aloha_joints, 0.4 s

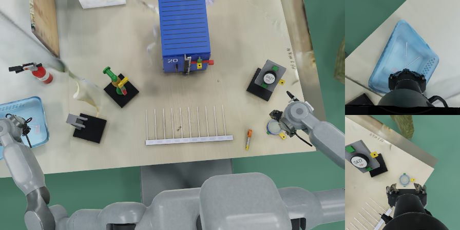R joints -30 3 -21 121 159 4 74, 316 -383 96, 7 -10 -99, -81 -59 0, 82. L joints 53 -31 -38 -63 -146 -14 -70, 418 721 42, 23 21 -95, 70 64 31, 1. Camera 109 85 1492, 20 -1 -98, -8 -100 0
[0.934, -0.543, -0.655, -1.107, -2.552, -0.251, -1.215, 0.01, -0.526, 0.045, -0.374, 2.121, 2.782, 0.071, 1.298, 0.92]

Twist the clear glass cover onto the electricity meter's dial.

[0.929, -0.544, -0.653, -1.104, -2.551, -0.250, -1.215, 0.23, -0.526, 0.045, -0.374, 2.121, 2.782, 0.071, 1.298, 0.93]
